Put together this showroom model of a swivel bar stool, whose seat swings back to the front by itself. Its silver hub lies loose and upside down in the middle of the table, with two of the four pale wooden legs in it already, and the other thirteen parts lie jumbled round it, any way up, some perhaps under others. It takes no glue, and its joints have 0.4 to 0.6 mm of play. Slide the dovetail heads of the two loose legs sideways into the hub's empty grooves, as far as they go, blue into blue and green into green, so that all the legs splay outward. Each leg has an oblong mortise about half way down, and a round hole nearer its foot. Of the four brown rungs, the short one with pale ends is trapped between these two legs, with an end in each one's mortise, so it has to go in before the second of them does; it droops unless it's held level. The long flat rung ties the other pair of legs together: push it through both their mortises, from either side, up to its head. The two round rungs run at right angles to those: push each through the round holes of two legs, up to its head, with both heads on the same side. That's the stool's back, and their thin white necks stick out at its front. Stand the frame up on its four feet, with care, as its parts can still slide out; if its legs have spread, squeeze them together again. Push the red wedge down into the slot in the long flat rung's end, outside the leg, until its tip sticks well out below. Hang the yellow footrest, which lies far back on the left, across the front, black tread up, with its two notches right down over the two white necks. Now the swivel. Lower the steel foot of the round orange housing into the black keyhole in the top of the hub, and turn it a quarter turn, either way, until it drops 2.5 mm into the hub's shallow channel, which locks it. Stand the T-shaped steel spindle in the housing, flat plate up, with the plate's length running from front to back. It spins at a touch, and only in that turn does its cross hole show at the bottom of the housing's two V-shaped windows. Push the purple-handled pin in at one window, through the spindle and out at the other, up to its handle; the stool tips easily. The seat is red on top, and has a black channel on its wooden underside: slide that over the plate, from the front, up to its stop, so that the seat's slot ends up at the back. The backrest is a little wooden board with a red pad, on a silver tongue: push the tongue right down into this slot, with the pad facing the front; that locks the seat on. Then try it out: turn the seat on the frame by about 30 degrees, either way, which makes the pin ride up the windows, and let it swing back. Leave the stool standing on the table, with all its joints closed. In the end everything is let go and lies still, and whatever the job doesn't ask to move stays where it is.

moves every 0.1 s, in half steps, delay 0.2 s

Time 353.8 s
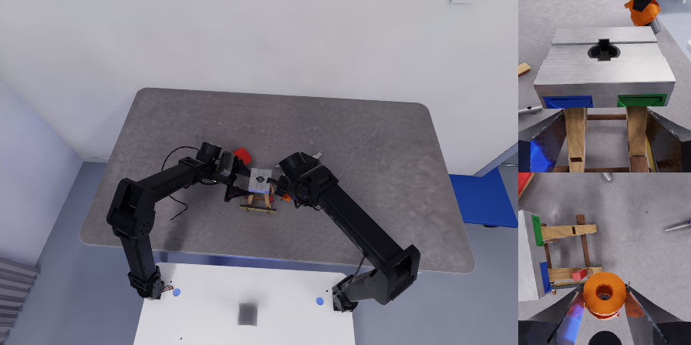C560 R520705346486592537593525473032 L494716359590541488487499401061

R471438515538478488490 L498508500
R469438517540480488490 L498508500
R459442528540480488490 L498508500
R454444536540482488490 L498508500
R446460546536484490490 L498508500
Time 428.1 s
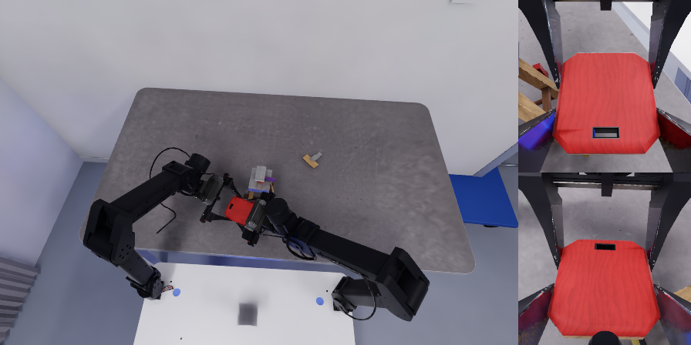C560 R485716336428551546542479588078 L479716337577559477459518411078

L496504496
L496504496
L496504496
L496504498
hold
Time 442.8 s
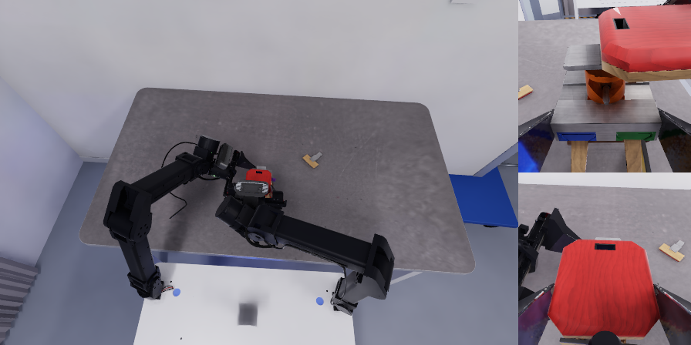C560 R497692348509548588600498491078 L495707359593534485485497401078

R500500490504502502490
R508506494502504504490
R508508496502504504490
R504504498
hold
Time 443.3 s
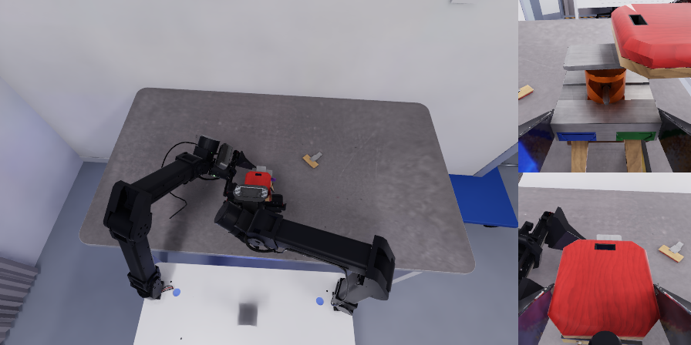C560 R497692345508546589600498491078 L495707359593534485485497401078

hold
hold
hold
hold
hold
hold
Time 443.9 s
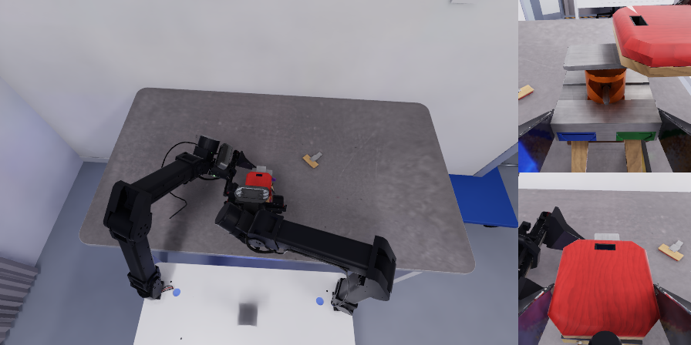C560 R498693345509545589600499491078 L495707359593534485485497401078

R498502506500502500490
R499504512500504498490
R499504512
R500502508
R500498504
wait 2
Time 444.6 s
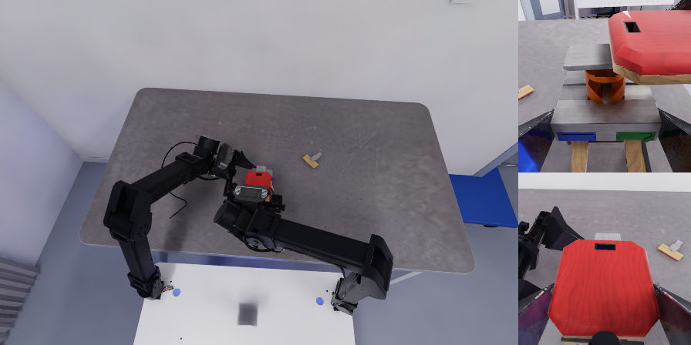C560 R497693346510545589599499490078 L495707359593534485485497401078

hold
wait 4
R500502502
R500504504
R500504504
hold
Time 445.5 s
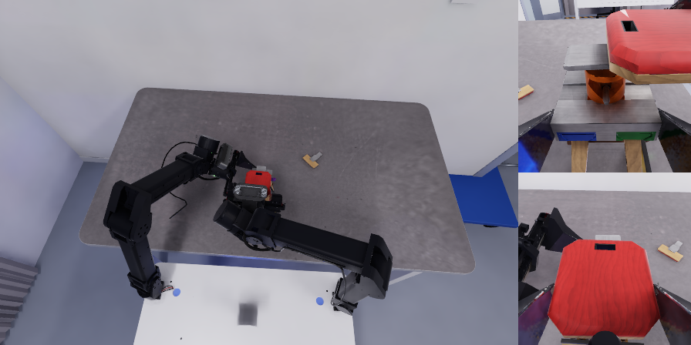C560 R497693347510545589599499489078 L495707359593534485485497401078

hold
hold
hold
hold
hold
hold
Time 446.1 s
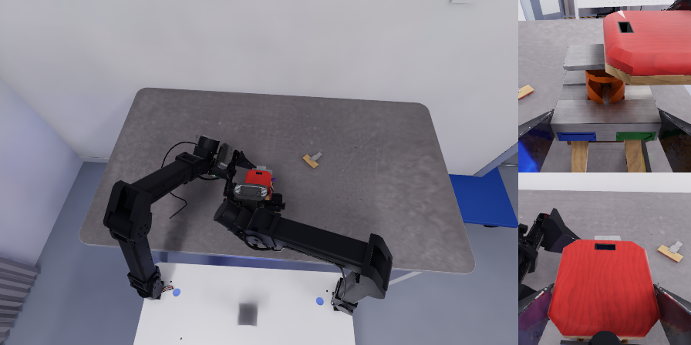C560 R497694347510545589599499489078 L495707359593534485485497401078

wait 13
R500498500
R500498506
R501500512
R501500516
R501500516
R500500510
R498502506
R498502504 L500500496
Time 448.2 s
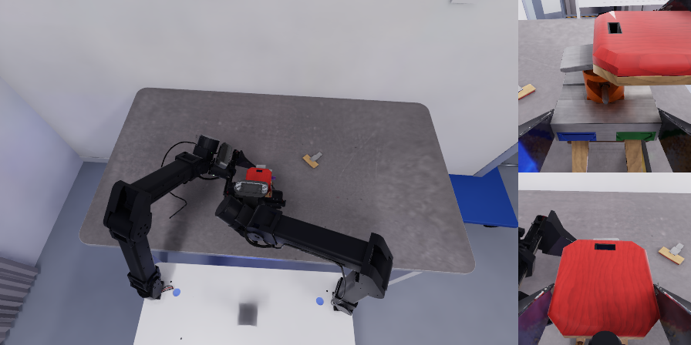C560 R498693350510545589599498490078 L495707360593534486486497401078

R498502504
R498502504
R498502504
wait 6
R496496498502498500490
R492494492
R489492488504498500490
R489490488
R500488490500498502490
R512490491494498500490
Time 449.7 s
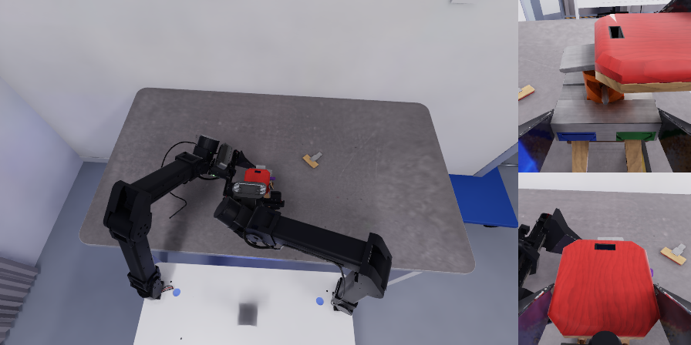C560 R496694349509545589600498491078 L495707359593534485485498401078

R512492489494498500490
R508494492
R504494494
R504494494
R504492494
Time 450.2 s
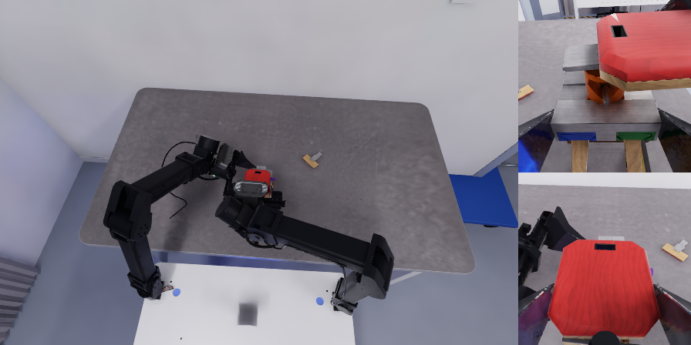C560 R497693348508548588600499492078 L495707359593534485485498401078

R504492494
R502494496
R502496498
hold
hold
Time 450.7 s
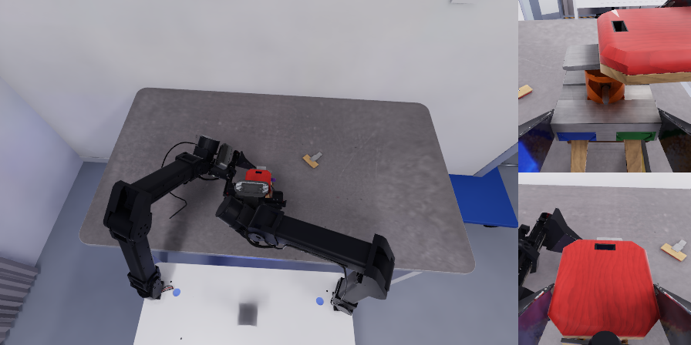C560 R497693348508548588600499492078 L495707359593534485485497401078

hold
hold
hold
R498498496
R494496490504498500490
R491496488
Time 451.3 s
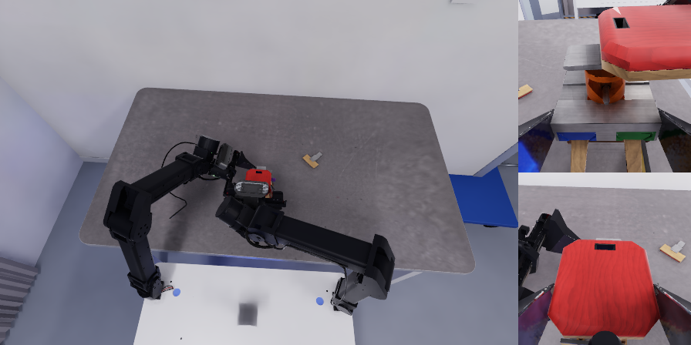C560 R497692348508547588600499492078 L495707359593534485485497401078

R498504490504504498490
R504510492502508498490
R504510496500506498490
R504506498
hold
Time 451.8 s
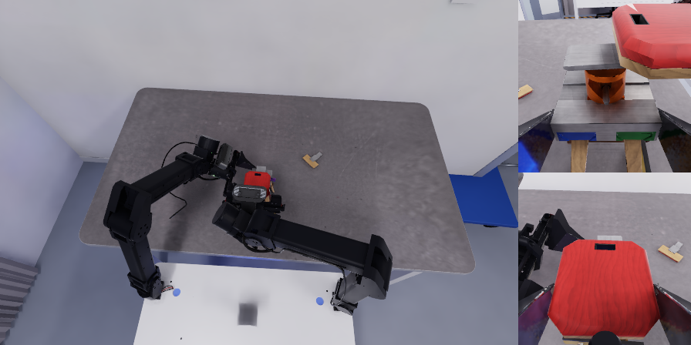C560 R497692345510545589599498490078 L495707359593534485485497401078

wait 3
R502504506
R503506512
R501506512
R500504508
R498504502
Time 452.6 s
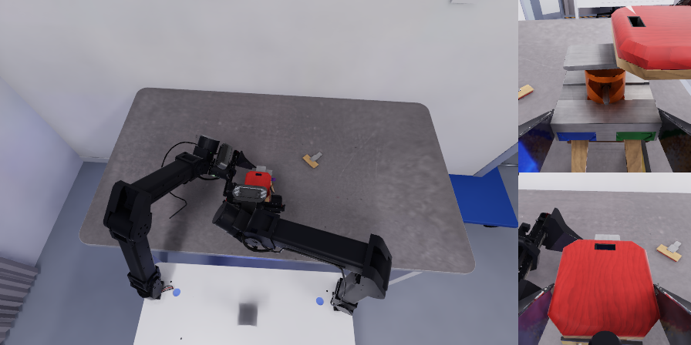C560 R497693346511545589599498489078 L495707359593534485485497401078

R498506500
R498506500
R498504500
hold
hold
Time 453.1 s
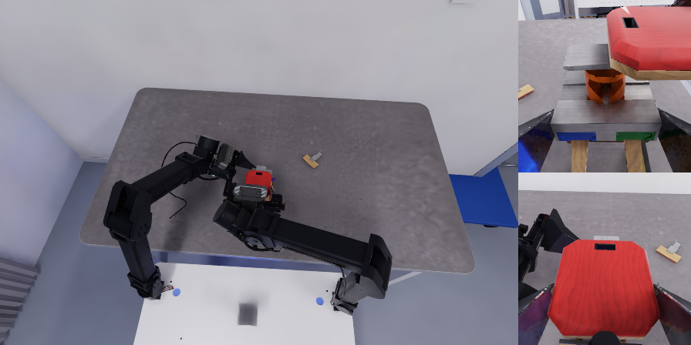C560 R497693347511544589599498489078 L495707359593534485485497401078

hold
hold
R500502502
R498504504
R500504504
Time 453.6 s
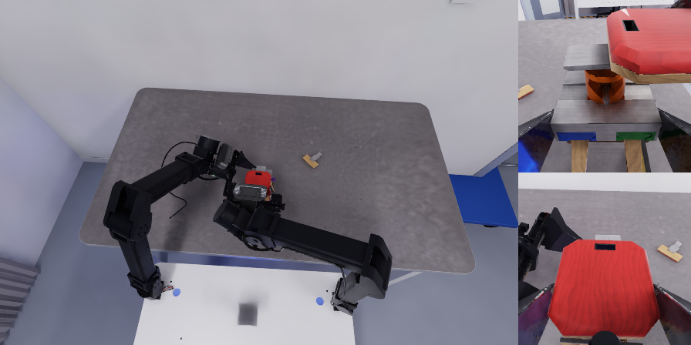C560 R497693347510545589599498489078 L495707359593534485485497401078

hold
hold
hold
hold
R500500500
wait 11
R500498504
R500496510500500502490
R498498510
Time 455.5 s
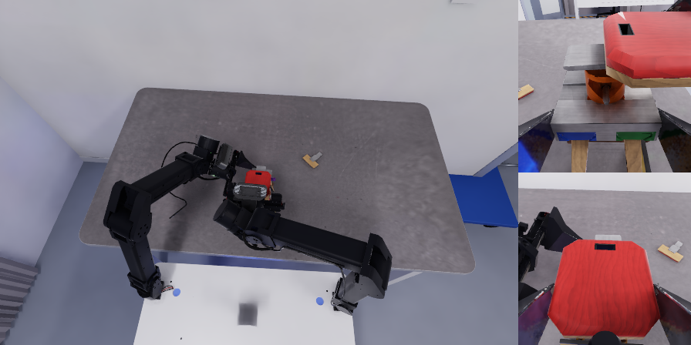C560 R497694347510545589599498490078 L495707359593534485485497401078

R496498506
R496500504
R498502504
R500502504
R504502504
